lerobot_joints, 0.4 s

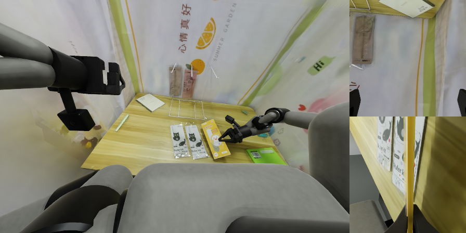R joints -39 84 -57 -109 84 52 -49, 330 -207 61, -10 84 -53, 17 -51 -84, 4. L joints 50 82 131 -132 21 -66 -82, 320 241 362, 79 -2 -61, 2 100 -1, 89. Torso joints 511. Base. Camera 63 58 502, 70 -4 -72, -1 -100 5
{"right_j1.pos": -39.2, "right_j2.pos": 84.1, "right_j3.pos": -56.8, "right_j4.pos": -109.3, "right_j5.pos": 84.5, "right_j6.pos": 52.3, "right_j7.pos": -48.8, "right_grip.pos": 4, "left_j1.pos": 50.4, "left_j2.pos": 82.4, "left_j3.pos": 131.0, "left_j4.pos": -131.9, "left_j5.pos": 20.6, "left_j6.pos": -65.9, "left_j7.pos": -82.5, "left_grip.pos": 99, "t1.pos": 511.3, "forward.pos": 0.0, "left.pos": 0.0, "turn_left.pos": 0.0}

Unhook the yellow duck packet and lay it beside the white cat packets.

{"right_j1.pos": -38.0, "right_j2.pos": 79.9, "right_j3.pos": -56.1, "right_j4.pos": -105.2, "right_j5.pos": 85.1, "right_j6.pos": 57.5, "right_j7.pos": -46.7, "right_grip.pos": 0, "left_j1.pos": 50.4, "left_j2.pos": 82.4, "left_j3.pos": 131.0, "left_j4.pos": -131.9, "left_j5.pos": 20.6, "left_j6.pos": -65.9, "left_j7.pos": -82.5, "left_grip.pos": 99, "t1.pos": 511.3, "forward.pos": 0.0, "left.pos": 0.0, "turn_left.pos": 0.0}
